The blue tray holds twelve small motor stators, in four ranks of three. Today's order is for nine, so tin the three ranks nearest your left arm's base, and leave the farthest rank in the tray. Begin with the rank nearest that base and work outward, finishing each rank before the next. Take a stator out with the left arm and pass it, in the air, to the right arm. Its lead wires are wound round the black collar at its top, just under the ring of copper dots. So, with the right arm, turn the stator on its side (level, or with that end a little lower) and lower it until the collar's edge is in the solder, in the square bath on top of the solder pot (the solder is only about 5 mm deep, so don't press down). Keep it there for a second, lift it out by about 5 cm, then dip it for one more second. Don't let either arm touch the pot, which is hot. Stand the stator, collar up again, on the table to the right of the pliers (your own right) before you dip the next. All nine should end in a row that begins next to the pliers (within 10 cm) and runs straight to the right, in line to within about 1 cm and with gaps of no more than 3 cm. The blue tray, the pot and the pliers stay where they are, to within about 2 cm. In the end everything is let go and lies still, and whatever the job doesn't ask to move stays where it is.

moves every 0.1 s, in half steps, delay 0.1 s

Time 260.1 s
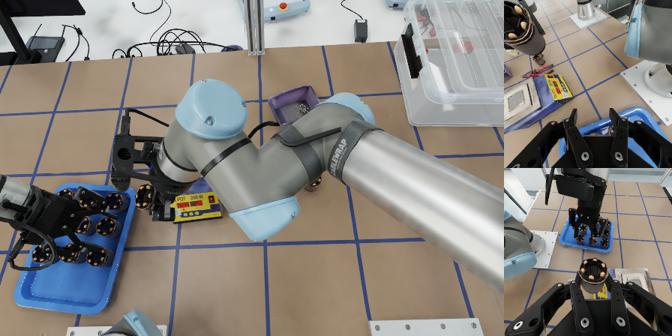C565 R441634294448585494490500599050 L406661283550585484453511413070

L361612448503576536500
L391584459501560529500
L427554471499540519500
L456530482499524511500
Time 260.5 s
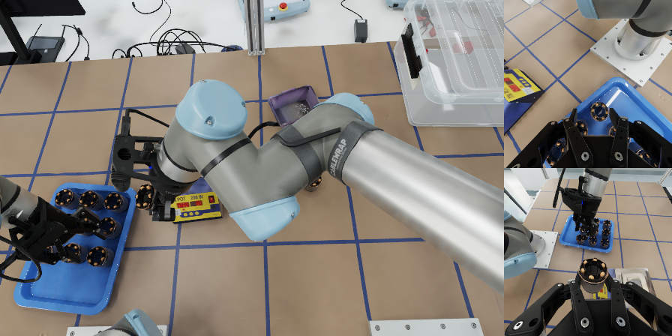C565 R441634294448585494490500599050 L388675277527592473425502434070

L479516489499512504500
L490508494499506502500
L495504497
hold
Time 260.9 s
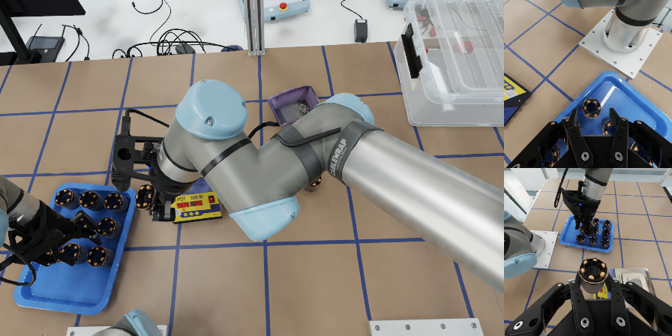C565 R441634294448585494490500599050 L386677276524593471422500438070

hold
hold
R500504502504498499490
R501512514511492495490
R504526532522484488490
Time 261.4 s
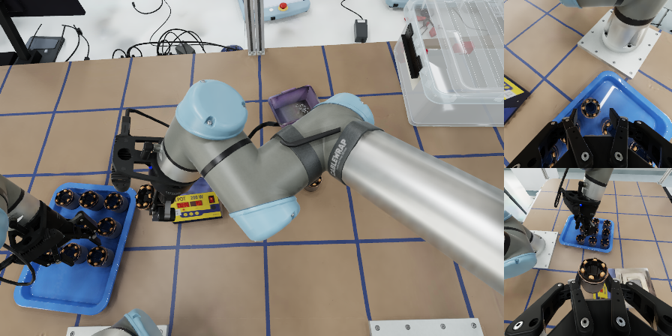C565 R441634294448585494489500599050 L385677275523593470422500438070

R505542554534476479490
R507554579548466467490
R511564600560456458490
R515570618567446448490
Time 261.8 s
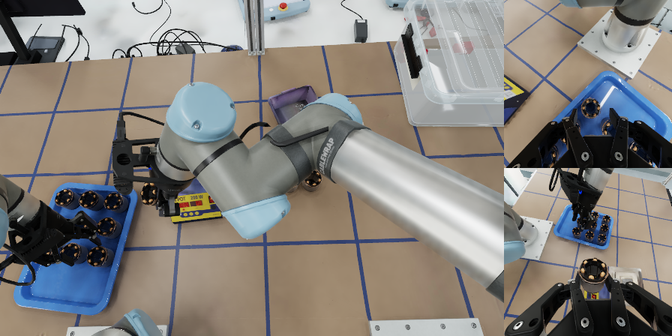C565 R442639300455589501480489597050 L385677275523593470422500438070

R518570629573438438490
R521564639575432430490
R521554641574428424490
R521542641570426416490
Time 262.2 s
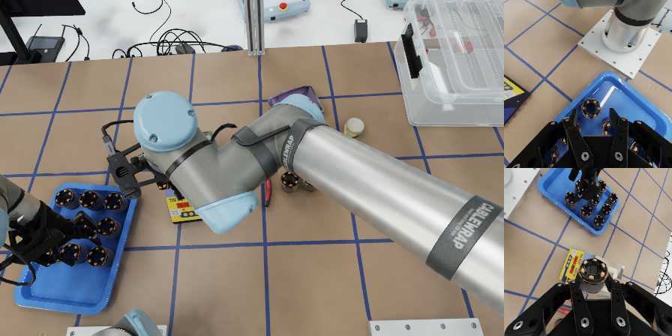C565 R444648314475595520453470583050 L385677275523593470422500438070

R520528635565428414490
R517516624561432413490
R513504610553438415490
R509494595546446418490
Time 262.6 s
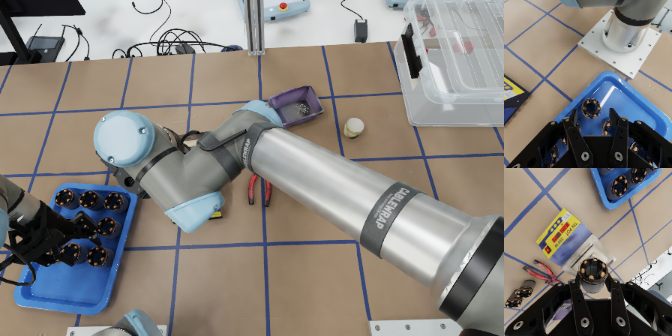C565 R447653331498591542421473555050 L385677275523593471422500438070

R507488579537454427490
R505486561530464439490
R502486543522474455490
R501490527514484472490
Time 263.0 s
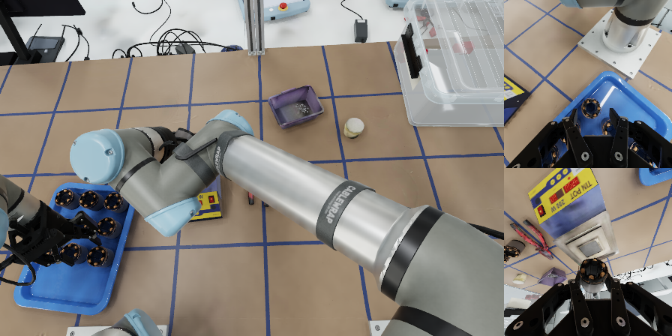C565 R448652341516579559406494533050 L385677275523593471422500438070

R500492515508492483490
R498496507504496491490
R497496505
hold
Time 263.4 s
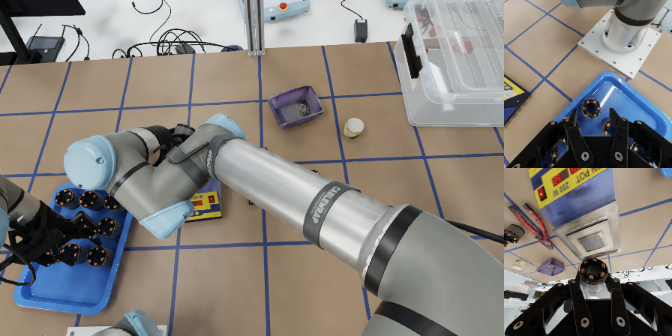C565 R448651343519576562404500529050 L385677275523593471422500438070

hold
hold
hold
hold
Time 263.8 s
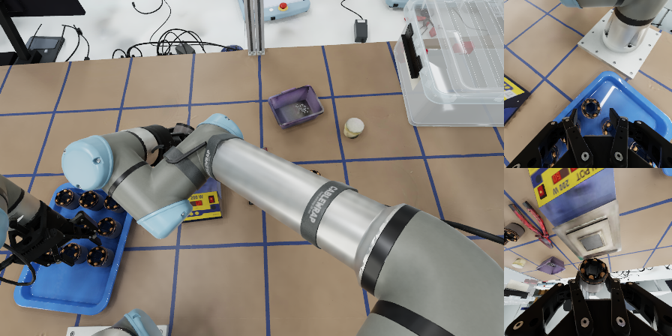C565 R448651344520576562404501529050 L385677275523593471422500438070

hold
R501510498
R501518498
R501528498
R501540498
R500546498
R500550498
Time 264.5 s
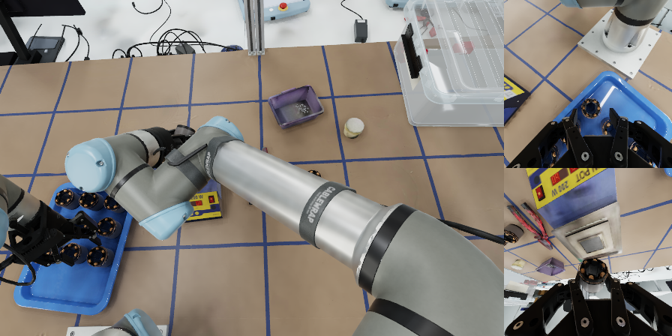C565 R448653343519576562404501529050 L385677275523593471422500438070

R500552498
R500544498
R501538498
R501532498
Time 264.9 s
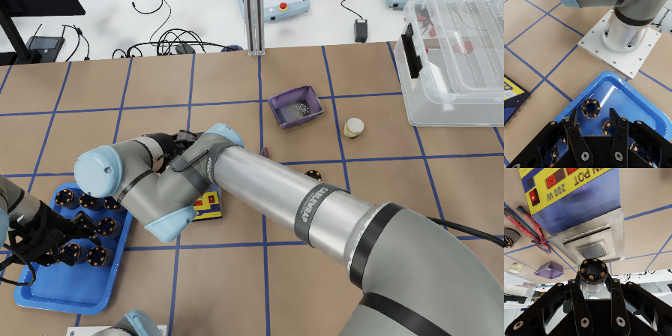C565 R448659343519576562404501529050 L385677275523593471422500438070

R502526500
R502522500
R500518500
R500514500
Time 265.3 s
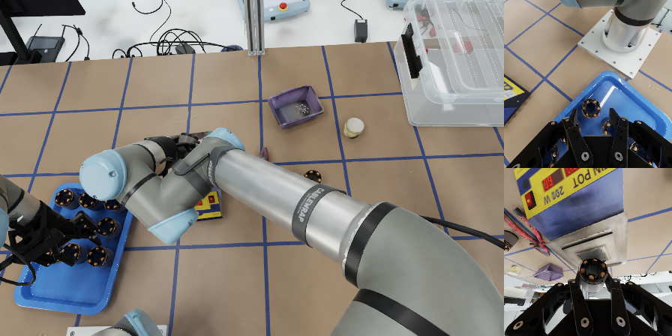C565 R448662343519576562404500529050 L385677275523593471422500438070

R502510500
R502506500
R502504500
hold
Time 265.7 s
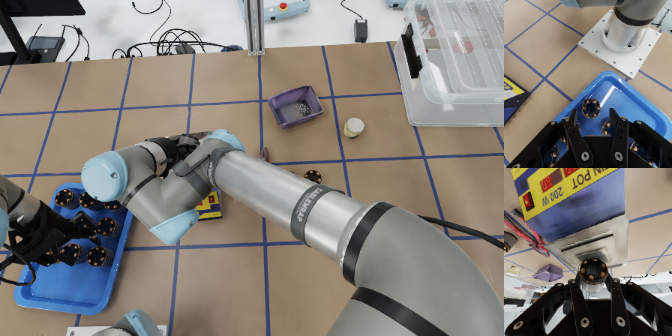C565 R448663343519576562404500529050 L385677275523593471422500438070

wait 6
R500494500
R500490500
R500478500
R500466500
R498454500
R498446500
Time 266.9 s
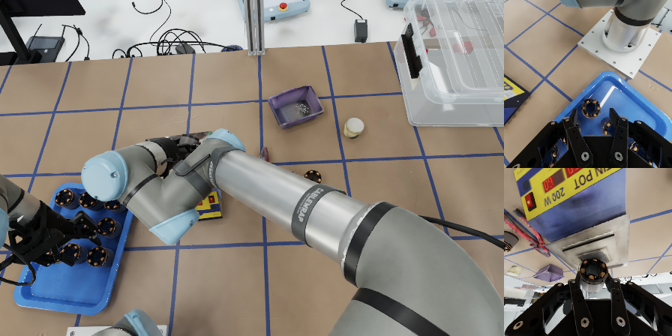C565 R448662343520576562404501529050 L385677275523593471422500438070

R498444500
R498442500
R498442500
R498452500
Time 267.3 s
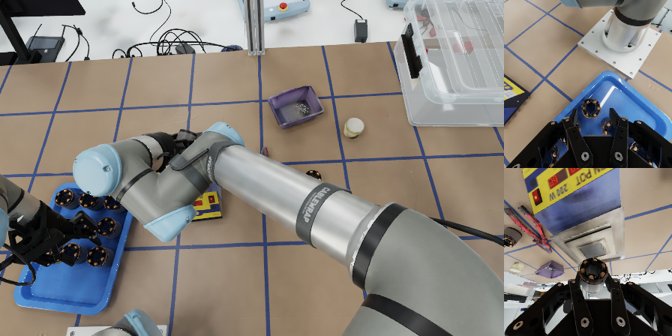C565 R448656343520576562404501529050 L385677275523593471422500438070

R498460500
R498468500
R498484499
R498498499
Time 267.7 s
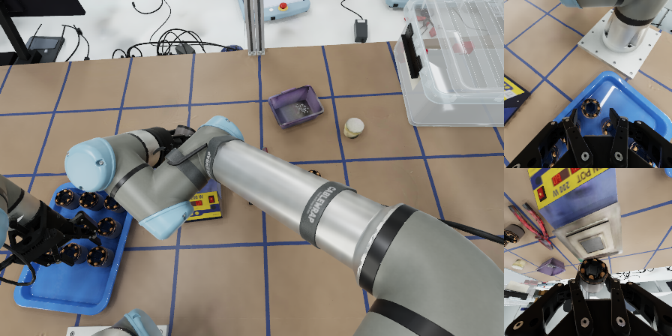C565 R448652343520576562404501529050 L385677275523593471422500438070

R498514499
R498526499
R500538498
R500548498
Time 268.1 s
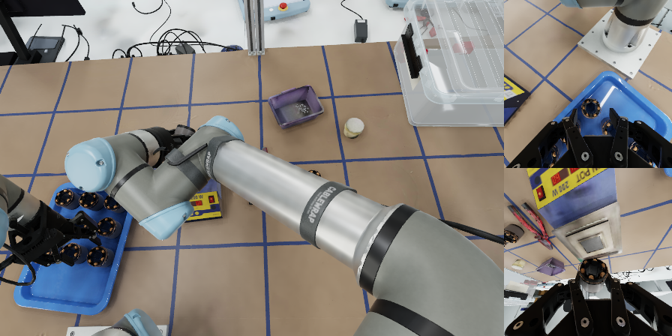C565 R448654343519576562404501529050 L385677275523593471422500438070

R500550498
R500546498
R500540498
R500534500
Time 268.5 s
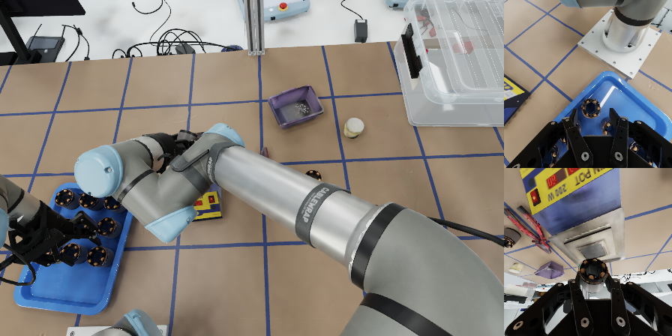C565 R448659343519576562404501529050 L385677275523593471422500438070

R500526500
R500522500
R500516500
R500512500
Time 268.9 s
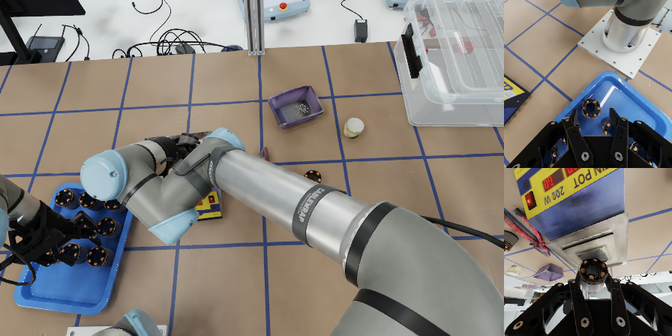C565 R448662343519576562404500529050 L385677275523593471422500438070

R500508500
R500504500
R500502500
hold
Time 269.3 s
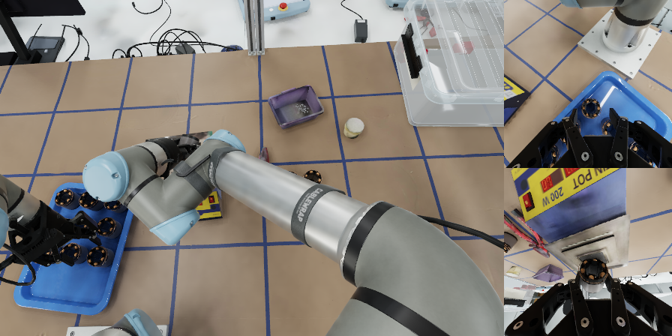C565 R448663343519576562404500529050 L385677275523593471422500438070

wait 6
R500494500
R500488498
R498478500
R498468500
R503462503487500505490
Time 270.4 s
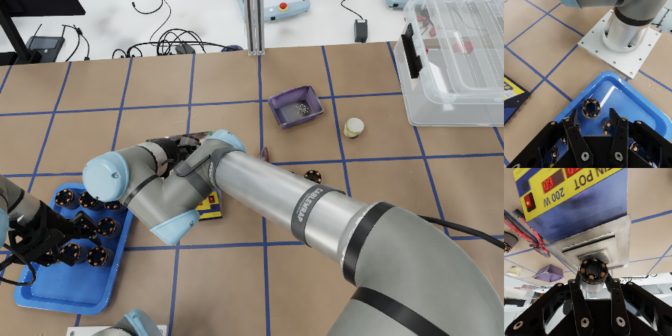C565 R448663343520576562404501529050 L385677275523593471422500438070

R507462504472500511490
R512464507458500515490
R515464509449500517490
R517464508445500518490
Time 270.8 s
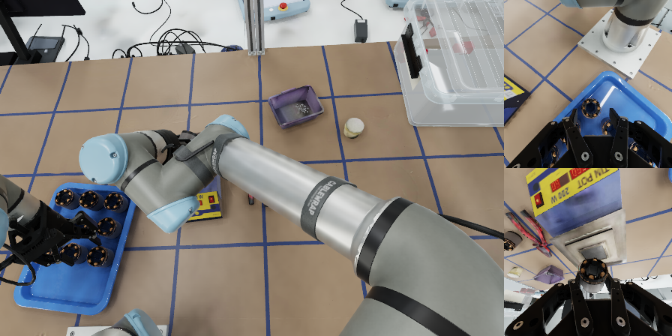C565 R449660343517582554404501529050 L385677275523593471422500438070

R518464508441500519490
R518464508441500519490
R518462508441500519490
R518462508441500519490
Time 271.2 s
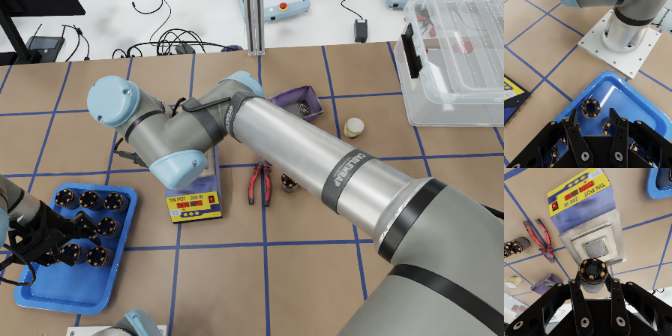C565 R451655345510595530404501529050 L385677275523593471422500438070

R518464508439500519490
R518468508439502519490
R519466510439502519490
R514474507454502516490
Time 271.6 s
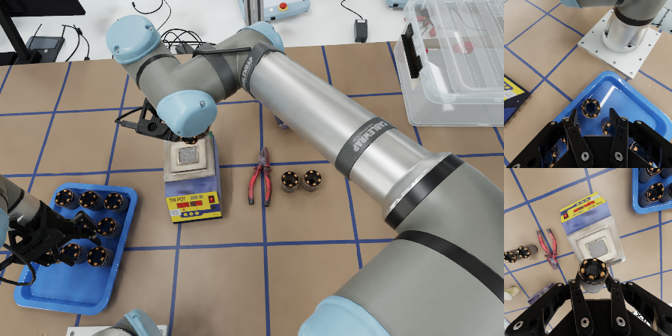C565 R453651346502600505404501529050 L385677275523593471422500438070

R509482504468500510490
R505488503483500506490
R500494502491500504490
hold
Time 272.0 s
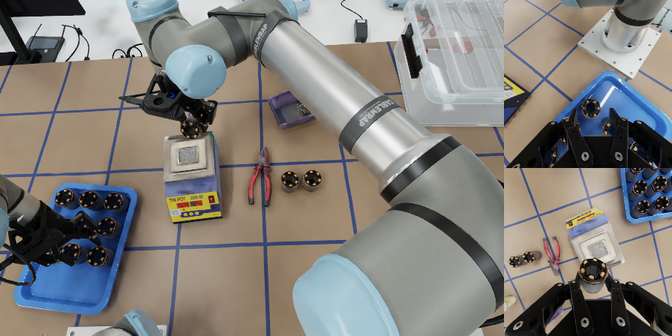C565 R455649346498600492404500529050 L385677275523593471422500438070

hold
hold
R507504502
R527514508496506501490
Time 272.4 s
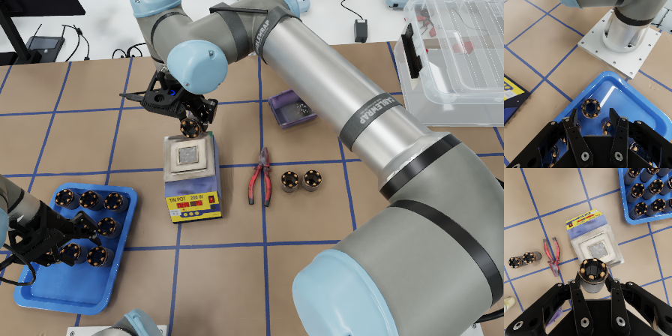C565 R455649346497600491404500529050 L385677275523593471422500438070

R555528513489514505490
R592544520482524511490
R630558523475536517490
R664570523468546522490
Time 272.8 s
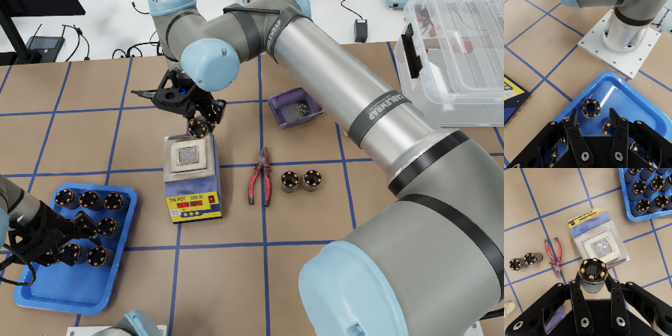C565 R460652348495599487406499534050 L385677275523593471422500438070

R694582515464556528490
R715586502459564535490
R727586486458572539490
R733582466458580546490
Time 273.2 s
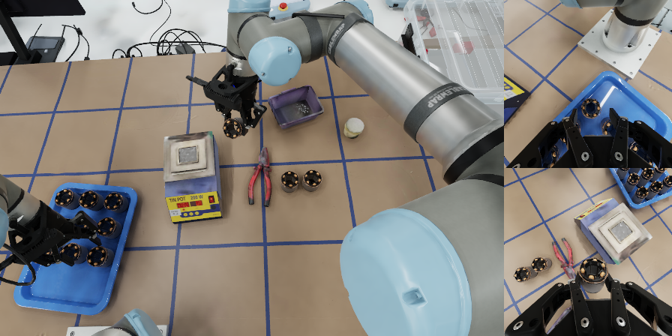C565 R482662350480595475416496554050 L385677275523593471422500438070

R730576448459586550490
R720566432460590553490
R705556420463590557490
R684544412467592556490
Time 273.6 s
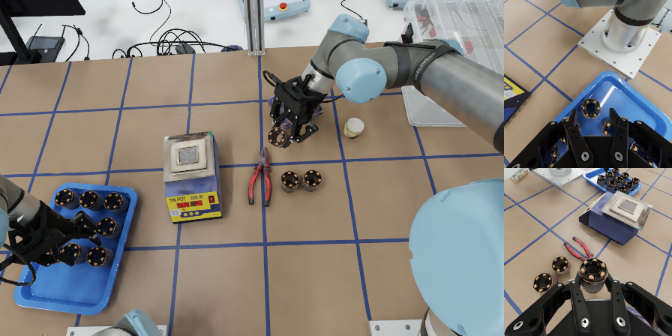C565 R513673345448581471444494583050 L385677275523593471422500438070

R662532408473590556490
R640520409476586553490
R616512413482582550490
R595504420485574545490
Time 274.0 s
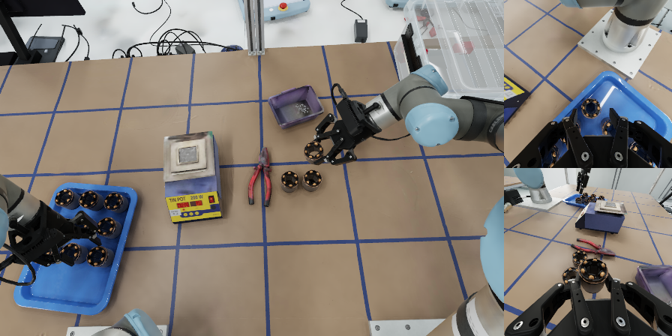C565 R531676336426565484475495597050 L385677275523593471422500438070

R575500430489564538490
R556498443491552531490
R539496457495538522490
R522498472498524515490
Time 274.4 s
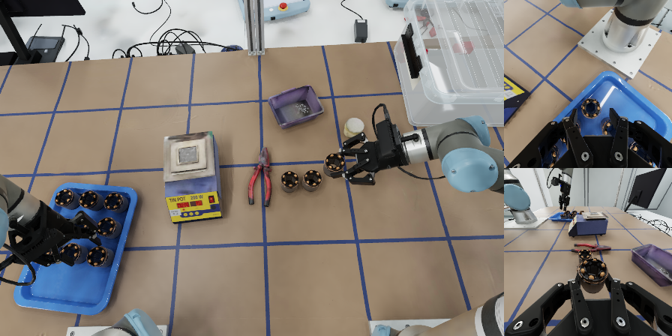C565 R541676328414551504504499600050 L385677275523593471422500438070

R512498483498514509490
R503500489499508504490
R500500494
R499500494
